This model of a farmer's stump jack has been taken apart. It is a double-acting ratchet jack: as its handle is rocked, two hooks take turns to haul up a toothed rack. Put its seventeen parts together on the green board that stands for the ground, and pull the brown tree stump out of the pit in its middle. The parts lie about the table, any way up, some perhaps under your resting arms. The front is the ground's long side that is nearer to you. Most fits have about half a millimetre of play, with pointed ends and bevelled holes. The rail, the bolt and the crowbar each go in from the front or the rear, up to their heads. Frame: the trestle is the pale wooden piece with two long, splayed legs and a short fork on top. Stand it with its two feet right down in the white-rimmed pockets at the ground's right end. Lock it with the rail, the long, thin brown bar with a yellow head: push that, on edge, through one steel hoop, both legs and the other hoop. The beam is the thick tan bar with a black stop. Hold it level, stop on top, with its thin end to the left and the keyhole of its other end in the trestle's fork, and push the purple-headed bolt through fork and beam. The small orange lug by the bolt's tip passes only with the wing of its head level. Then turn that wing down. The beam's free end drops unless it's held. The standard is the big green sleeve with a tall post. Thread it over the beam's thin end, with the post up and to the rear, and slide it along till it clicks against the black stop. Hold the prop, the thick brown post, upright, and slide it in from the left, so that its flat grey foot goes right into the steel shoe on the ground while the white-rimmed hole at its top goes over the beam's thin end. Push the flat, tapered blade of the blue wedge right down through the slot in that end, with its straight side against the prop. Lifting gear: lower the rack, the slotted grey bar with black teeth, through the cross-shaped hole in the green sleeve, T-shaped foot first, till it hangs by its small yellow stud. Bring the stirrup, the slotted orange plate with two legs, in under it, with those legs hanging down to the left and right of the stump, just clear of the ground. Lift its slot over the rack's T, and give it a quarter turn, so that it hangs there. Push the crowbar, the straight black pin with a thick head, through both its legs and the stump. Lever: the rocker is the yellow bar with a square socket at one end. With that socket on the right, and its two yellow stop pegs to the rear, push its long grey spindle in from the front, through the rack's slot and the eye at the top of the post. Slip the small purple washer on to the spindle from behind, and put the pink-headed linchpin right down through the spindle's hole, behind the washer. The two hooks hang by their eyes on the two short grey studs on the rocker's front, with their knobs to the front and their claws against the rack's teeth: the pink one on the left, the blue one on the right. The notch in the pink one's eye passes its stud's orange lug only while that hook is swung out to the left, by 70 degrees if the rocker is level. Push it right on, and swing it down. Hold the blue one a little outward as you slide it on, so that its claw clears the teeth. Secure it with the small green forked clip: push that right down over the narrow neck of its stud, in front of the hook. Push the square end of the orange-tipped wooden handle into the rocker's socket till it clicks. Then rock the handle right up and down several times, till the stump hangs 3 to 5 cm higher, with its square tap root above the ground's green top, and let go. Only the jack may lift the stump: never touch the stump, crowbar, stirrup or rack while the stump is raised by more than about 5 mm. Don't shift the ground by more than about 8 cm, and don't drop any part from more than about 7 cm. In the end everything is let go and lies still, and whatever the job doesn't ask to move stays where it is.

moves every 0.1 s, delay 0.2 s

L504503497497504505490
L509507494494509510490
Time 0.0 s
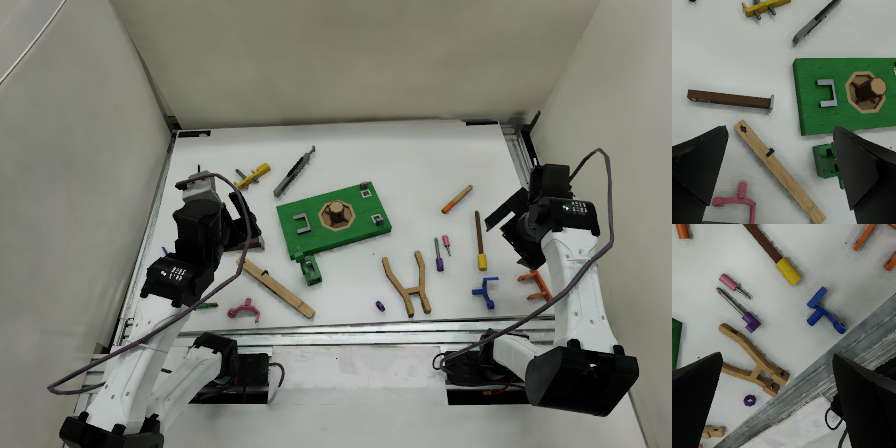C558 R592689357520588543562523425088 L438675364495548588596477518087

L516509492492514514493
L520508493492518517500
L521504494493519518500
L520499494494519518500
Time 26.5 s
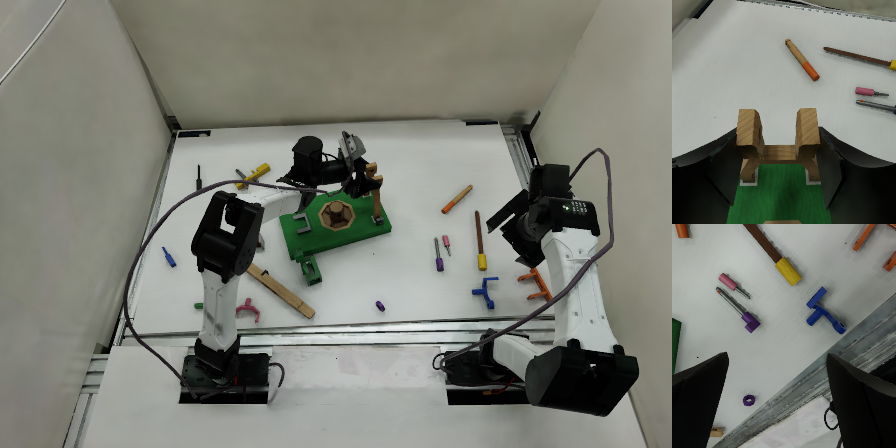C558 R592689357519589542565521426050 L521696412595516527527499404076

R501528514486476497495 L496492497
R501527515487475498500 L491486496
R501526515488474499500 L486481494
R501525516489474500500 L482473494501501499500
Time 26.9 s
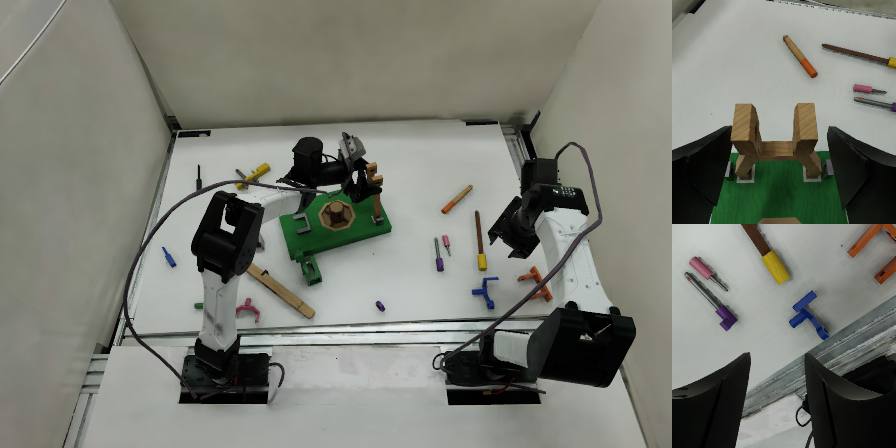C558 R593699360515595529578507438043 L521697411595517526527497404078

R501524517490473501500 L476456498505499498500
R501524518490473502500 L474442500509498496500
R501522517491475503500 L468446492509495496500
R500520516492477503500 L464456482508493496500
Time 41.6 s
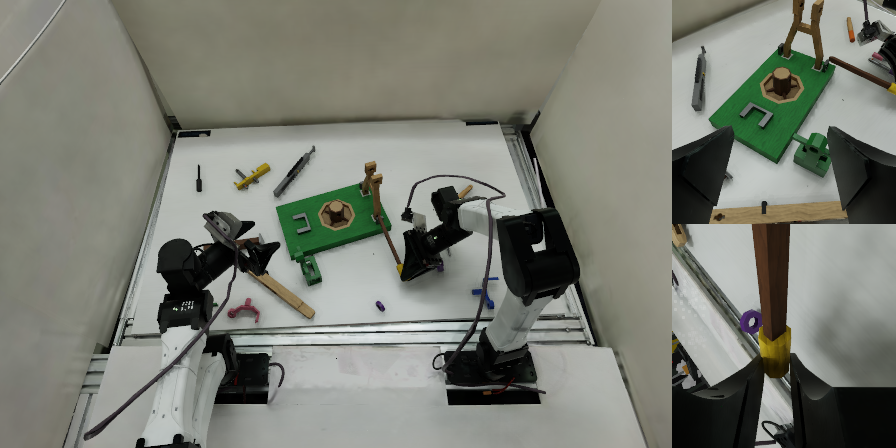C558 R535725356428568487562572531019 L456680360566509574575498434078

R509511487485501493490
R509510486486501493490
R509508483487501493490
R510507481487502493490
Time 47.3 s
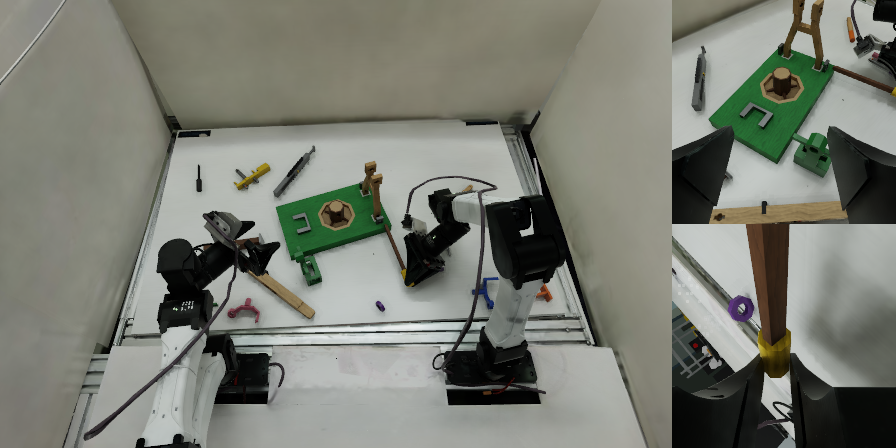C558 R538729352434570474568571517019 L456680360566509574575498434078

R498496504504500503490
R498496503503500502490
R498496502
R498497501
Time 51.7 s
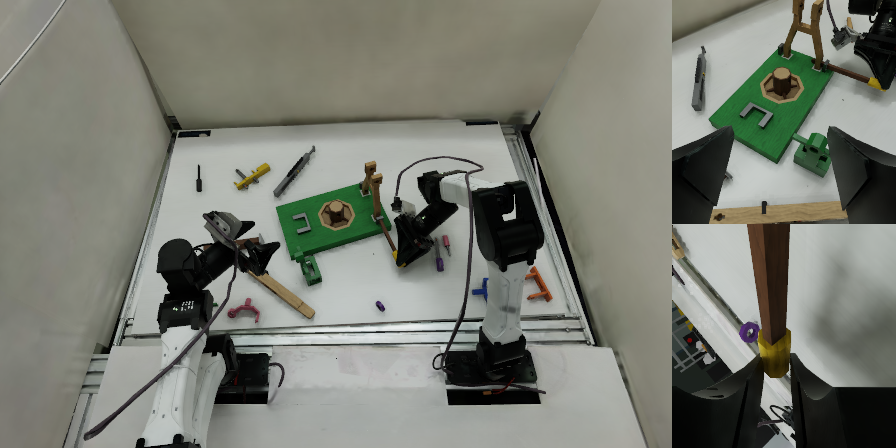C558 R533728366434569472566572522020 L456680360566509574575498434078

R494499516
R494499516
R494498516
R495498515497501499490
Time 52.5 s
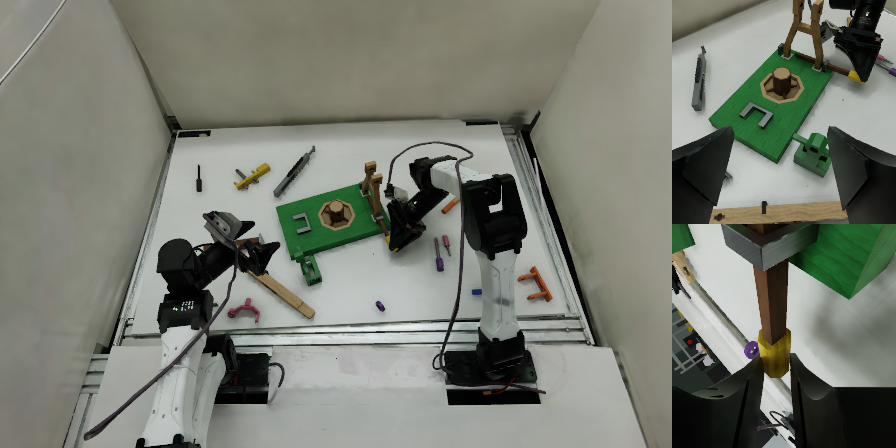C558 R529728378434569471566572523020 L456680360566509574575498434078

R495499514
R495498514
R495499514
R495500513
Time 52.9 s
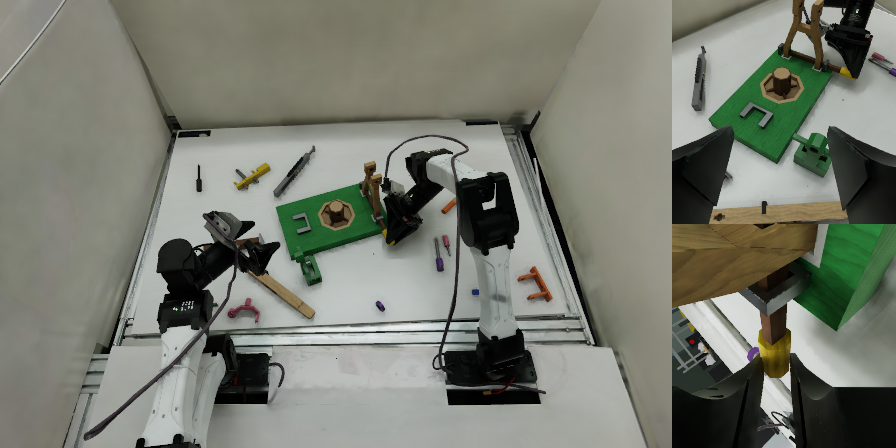C558 R528728381434569469566572521020 L456680360566509574575498434078

R494500517502503501490
R494500520504504501490
R493500523505504501490
R493500524505504502490
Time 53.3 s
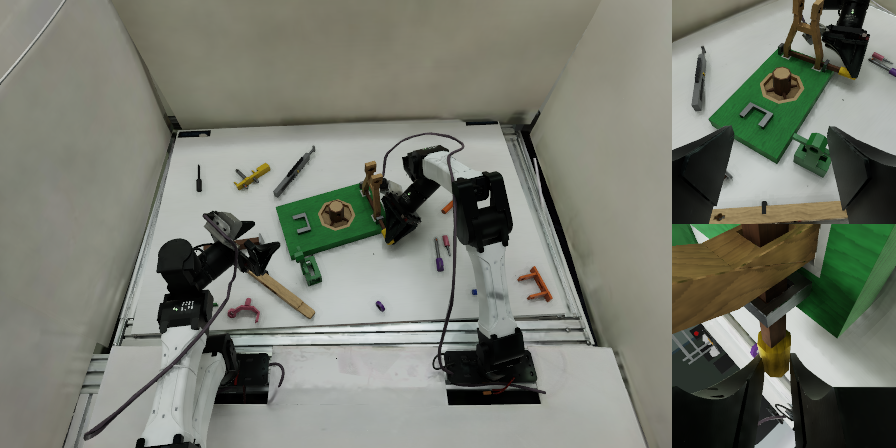C558 R528728382436568466566572520019 L456680360566509574575498434078

R493500524505504502490
R494500521505504502490
R495499516504503502490
R497499512503503502490
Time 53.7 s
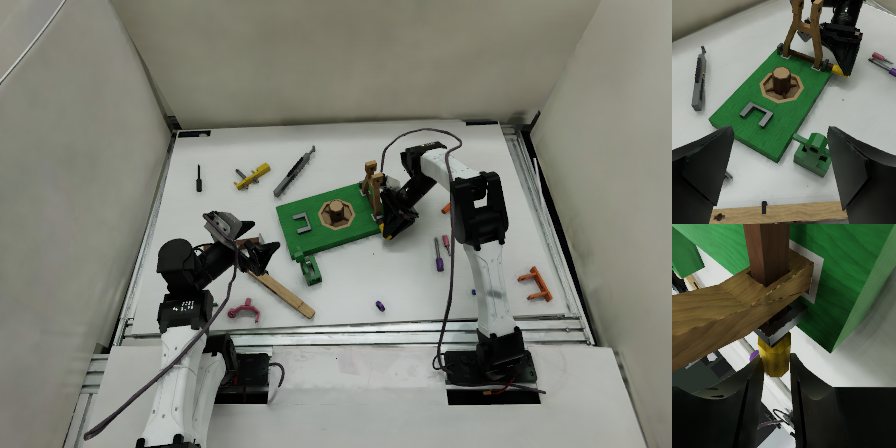C558 R526728387435569468566572522019 L456680360566509574575498434078

R497499511503503502490
R498499510503503502490
R498499509503503502490
R498499509503503502490
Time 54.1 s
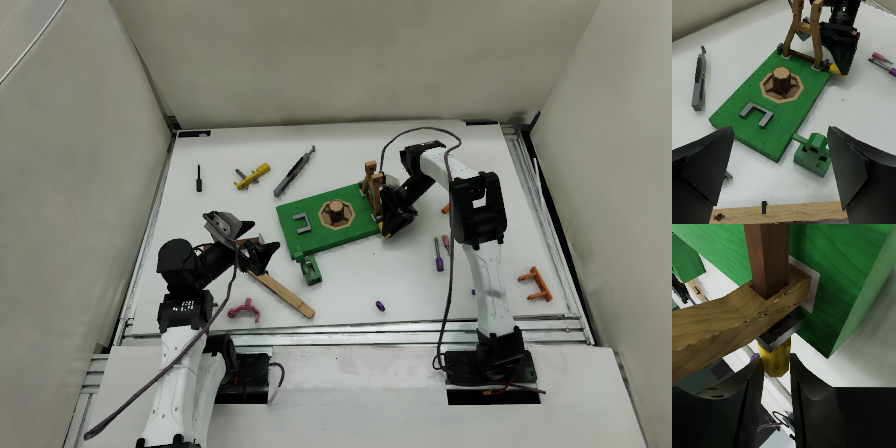C558 R526728387435569469566572521019 L456680360566509574575498434078

R498499509503503502490
R498499509503502501490
R498499509503502501490
R498499509503502501490
R498499508502502501490
R497499508502502501490
R497499507503502501490
R497499506502501502490
R497500505
R498500505
R497500504
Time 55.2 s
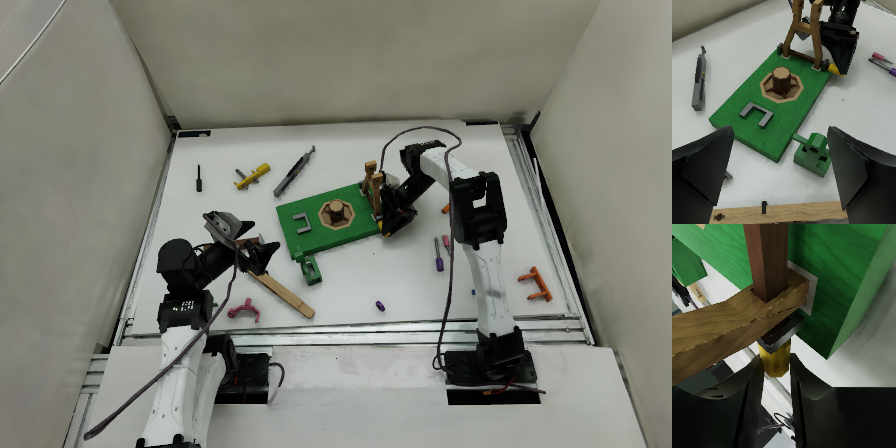C558 R525728388435569470567572521019 L456680360566509574575498434078

R498500504
R497500503
R498500503
R498500503
hold
R500500497
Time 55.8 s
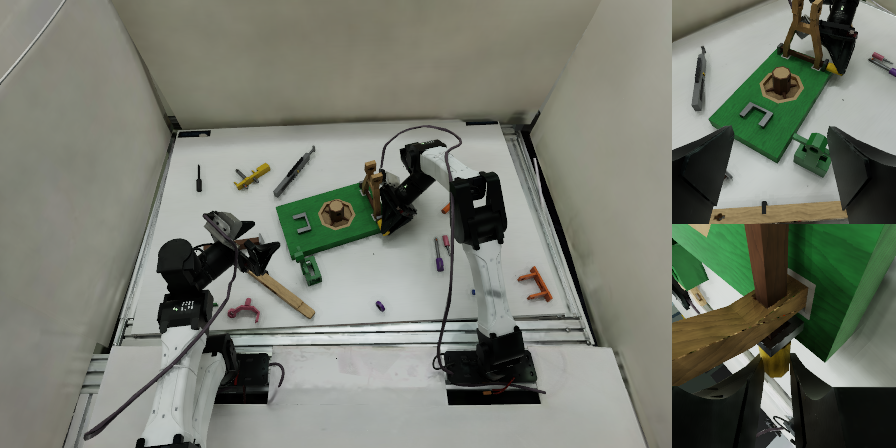C558 R525728390434570473566572522020 L456680360566509574575498434078

R500500497
R500500497
R500500497
R500499497
R500500497
R500499498
R501500498
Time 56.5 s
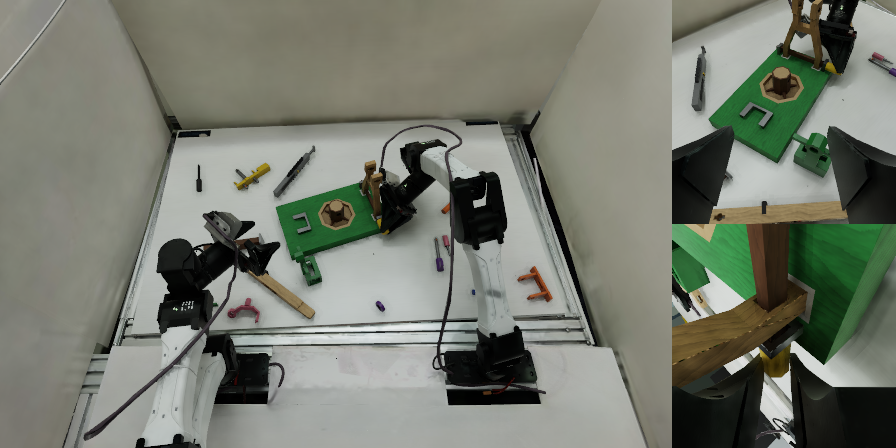C558 R525728390433569472566572521020 L456680360566509574575498434078

R501499498
R501500498
R501500498
R501499499500500499514 L494503493497499500500
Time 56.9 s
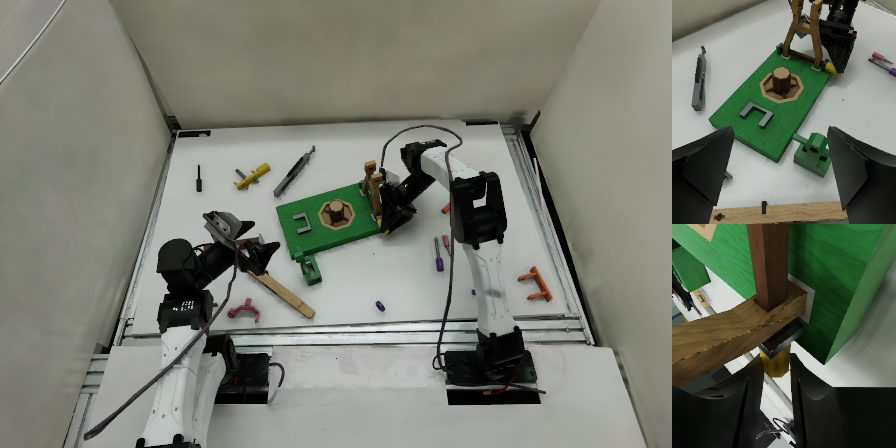C558 R525728390433569472565573521020 L456680360566509574575498434078

R502499500500500499512 L488506486494497500500
R502498497498500499511 L477500480495492500500
R506499491496499497500 L471492477498490500500
R513497491494499495500 L466486478501488500500
R518493494494499495500 L465486479502487500500
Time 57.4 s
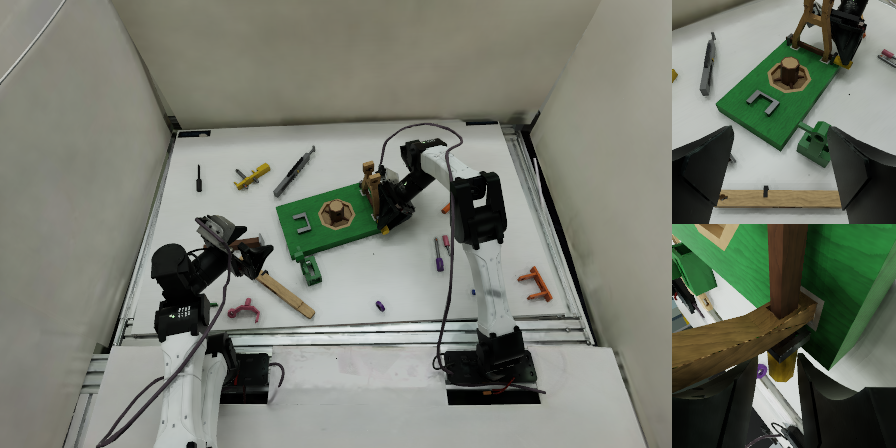C558 R523727392430567474563574523031 L448680357558511581582496442078

R517493494494499495500 L480492483501493500500
R520490496494500494500 L486493486501495500500
R522490495493500493500 L489492489501496501500
R524489505496502491500 L492492491501497501500
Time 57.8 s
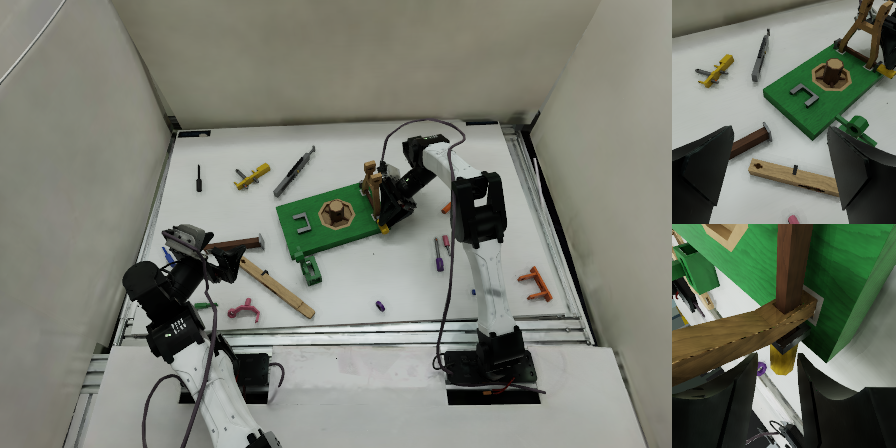C558 R525724394430567475562575524031 L436676353542509590591497458078

R526490514499504489500 L497493493
R524488519503508486500 L507496495501504501500
R522487520506512482500 L508498496501505500500
R517484520507515480500 L507497496501504501500
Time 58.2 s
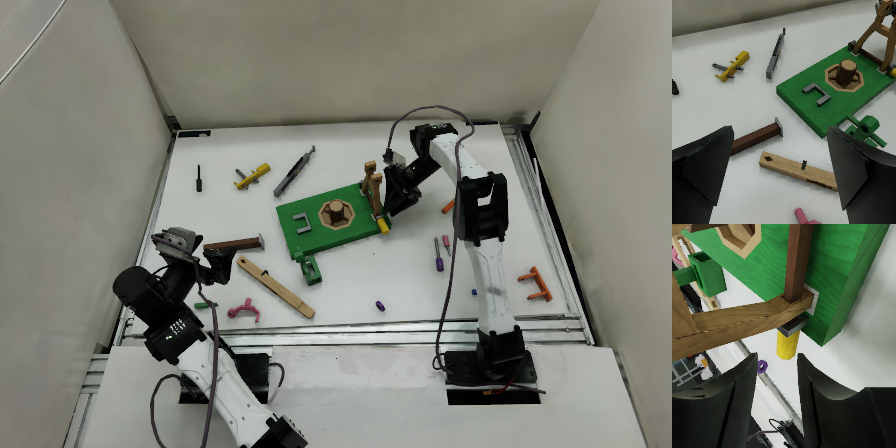C558 R528718403428568483562573528031 L431675352535510593594497465078

R513476524511518480500 L506497497501504501500
R510462530516520483500 L506497497501503501500
R508453533519522485500 L504497498
R507461524515518487500 L502498499
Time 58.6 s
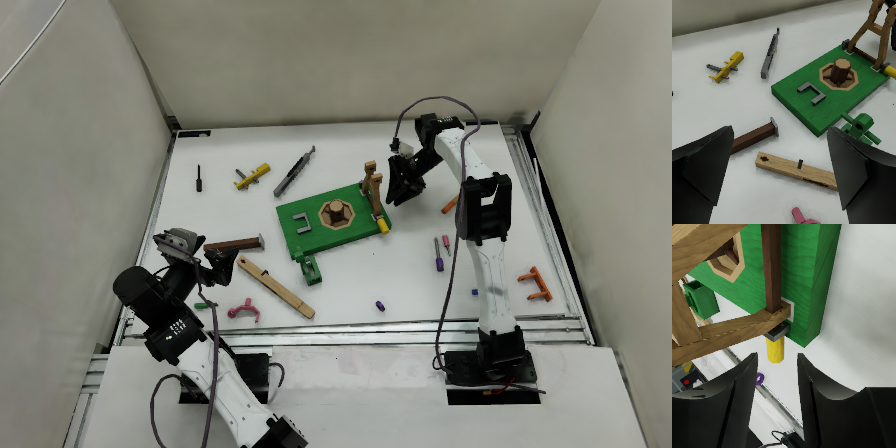C558 R531715410434575497573565523031 L433675352538509592592498462078

R506465522513518489500
R504470520512519490500
R505478516509517490500
R503469518512519492500
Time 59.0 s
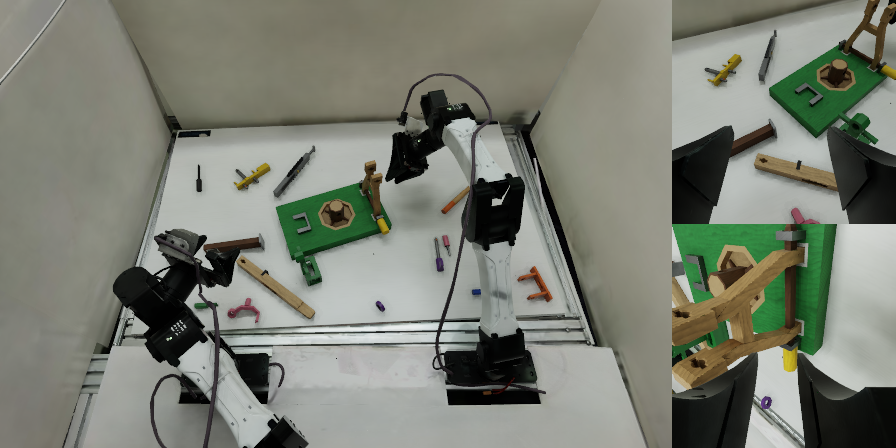C558 R531703419437576518577559521031 L433674351539509592592499461078

R501461521514520493500
R502467516512518493500
R495465515513517494500
R489464514513517495500
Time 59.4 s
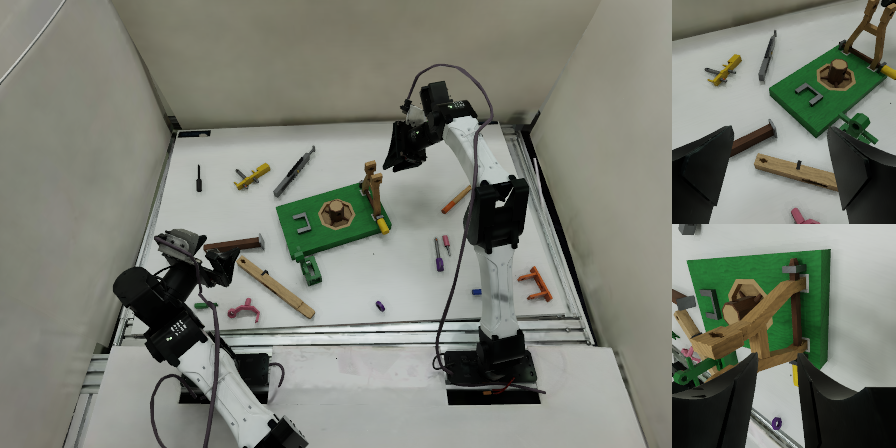C558 R529695424441573533580557517031 L433674351539509592592499461078

R490470511511516495500
R482472505511513495500
R477474500511511495500
R472476497512510494500
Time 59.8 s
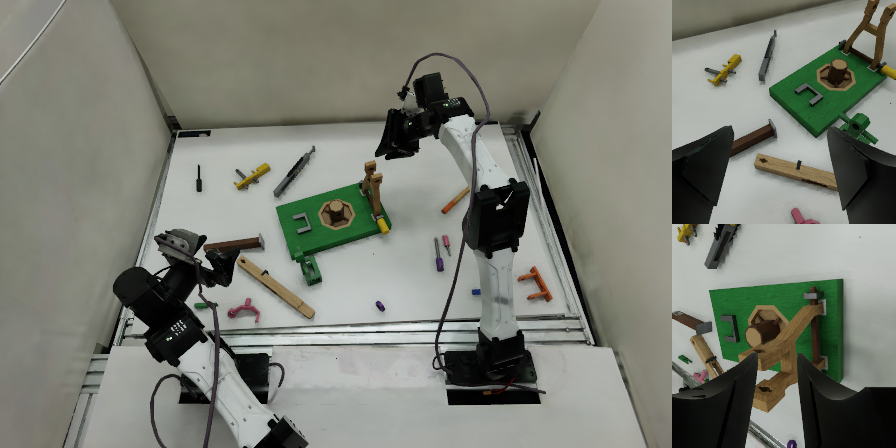C558 R523688427442569543581557517031 L433674351539509592592499461078

R468483491510507493500
R468490489509505492500
R472496488508504491500
R476504487507503490500
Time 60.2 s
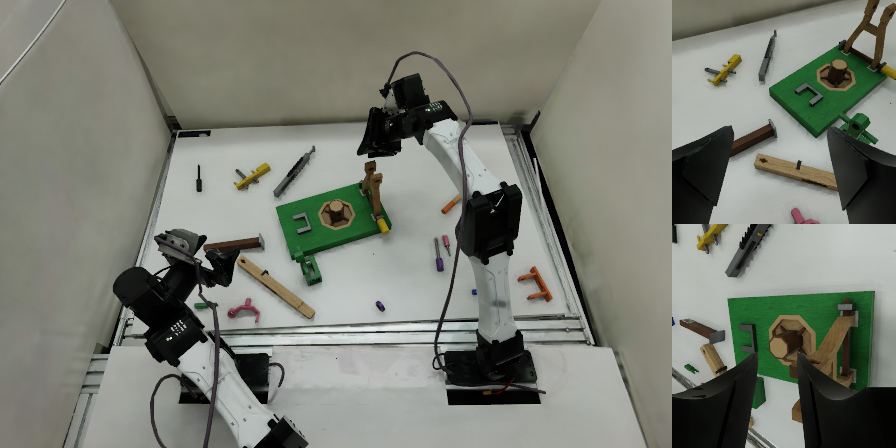C558 R509684423442567547581555522031 L433674351539509592592499461078

R477508485507502489500
R477511484507501488500
R486506490506503490500
R487507489507502489500
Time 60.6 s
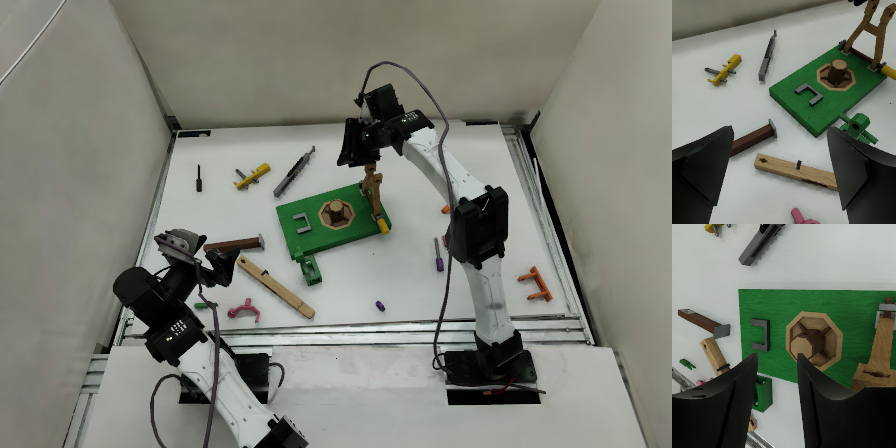C558 R497688417442569544581551529031 L433674351539509592592499461078

R487512489507501488500
R484518486507500487500
R488517488506501488500
R486522486506500487500
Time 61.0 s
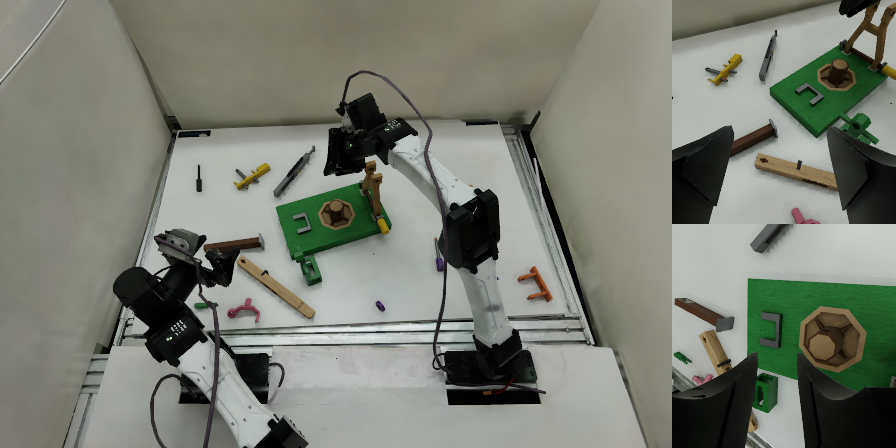C558 R489689411442569542581547535031 L433674351538509592592499462078

R487525486506500487500
R485529484507499486500
R490528488506501487500
R489529486506500486500
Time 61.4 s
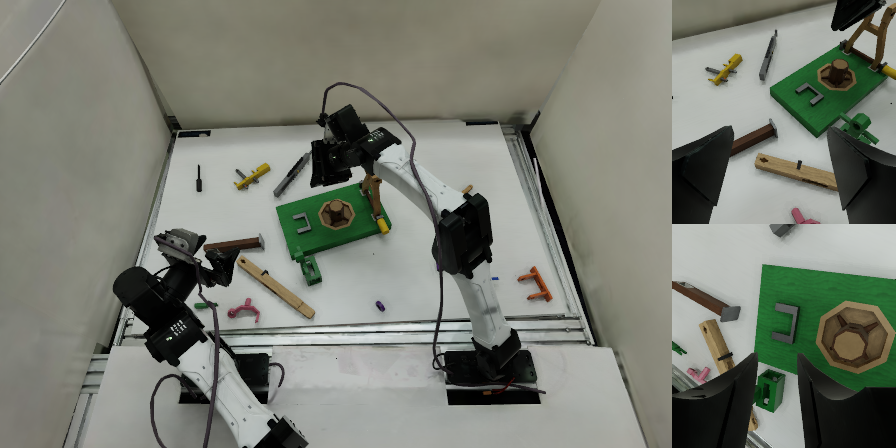C558 R480692403442571539580542542031 L433674351538509592592499462078

R489530486506500486500
R487534483507499485500
R491531487506500486500
R491531483507499486500
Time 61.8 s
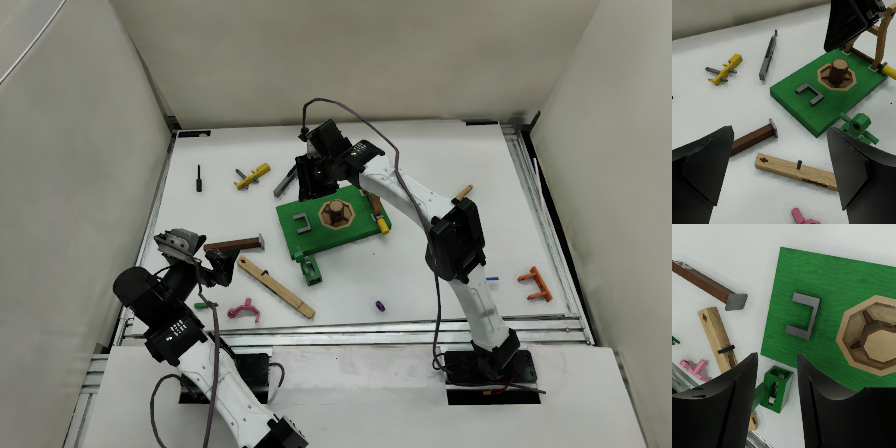C558 R472696396442573537578537549031 L433674351538509592592499462078

R492531483507499486500
R491532480508499485500
R494528485508500487500
R494531482508499486500
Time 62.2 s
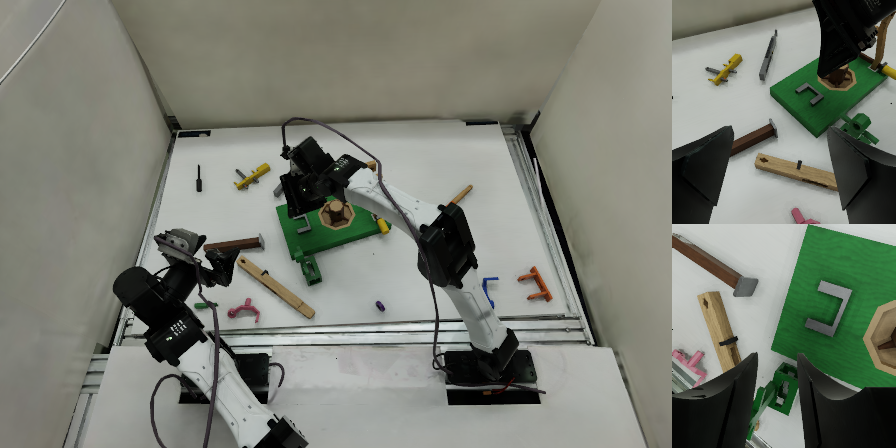C558 R465701387443575533576532557031 L433674351538509592592499462078

R495532481508499486500
R497531484508500486500
R496534479508498486500
R496535475509497485500
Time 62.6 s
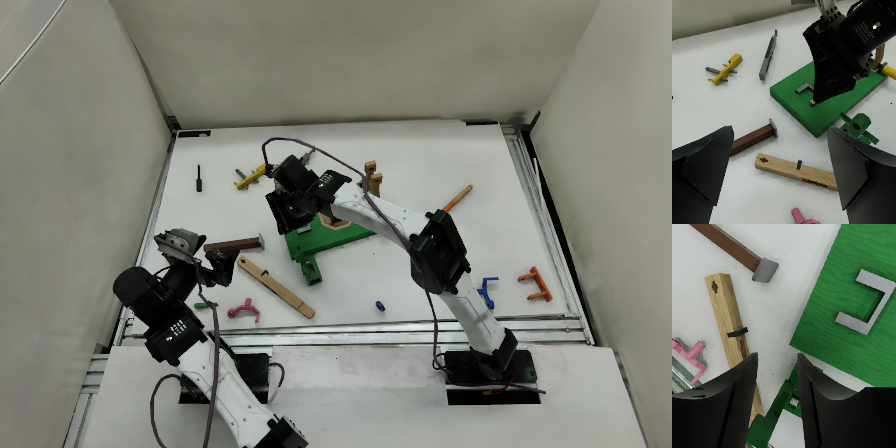C558 R459705378444577530572527563031 L433674351538509592592499462078

R498535477509497485500
R499533479510498486500
R501531481510498486500
R504530484511499486500
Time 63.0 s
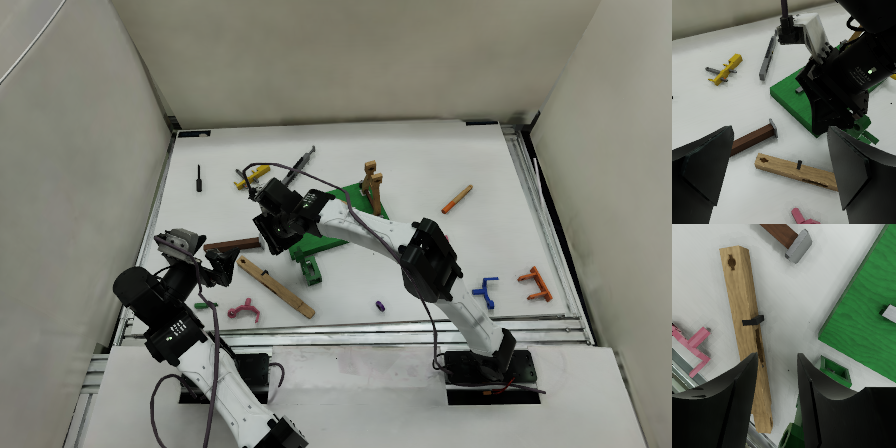C558 R453712367446580526567521571031 L433674351538509592592499462078

R504529485511499487500
R504529484511499487500
R505530483511499488500
R506530485510500489500
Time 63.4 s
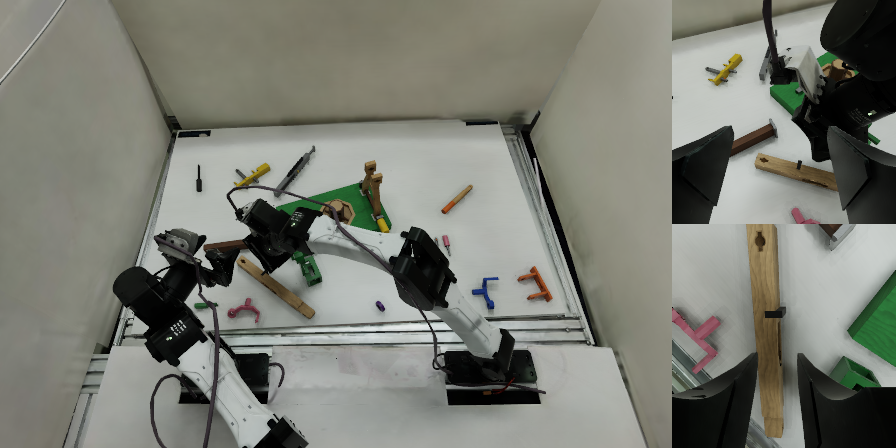C558 R449716358448581526562516577031 L433674351538509592592499462078

R509525495510502491500
R510517505510504493500
R511512513510505493500
R512510514509506493500
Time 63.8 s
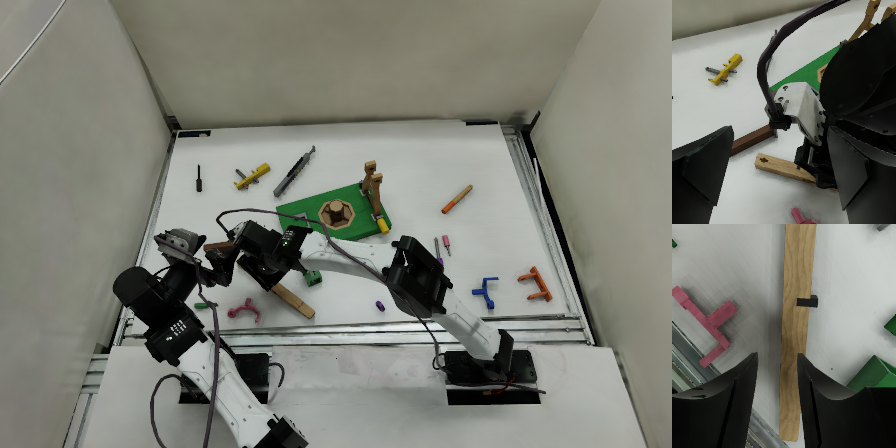C558 R448721351449583524558513580031 L433674351538509592592499462078

R513510514509506493500
R513510513509506493500
R512509512508506494500
R511508510507505494500
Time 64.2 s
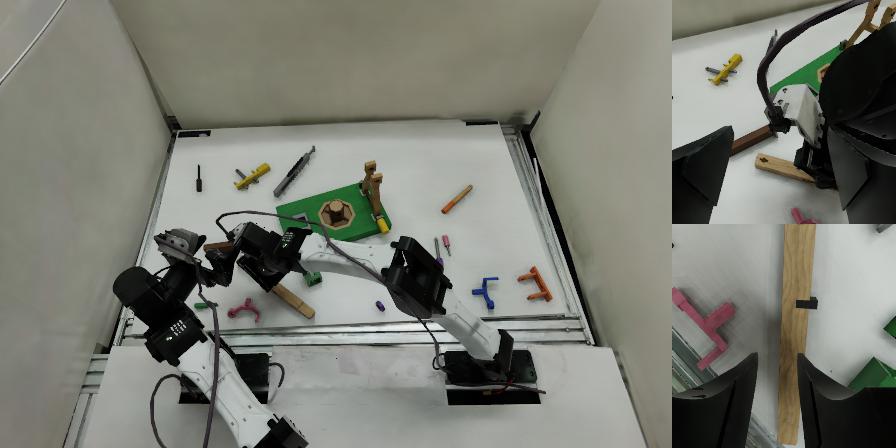C558 R448721352450583526559510580031 L433674351538509592592499462078

R507504508506504496500
R504501506504503498500
R503501503503502498500
R502501501
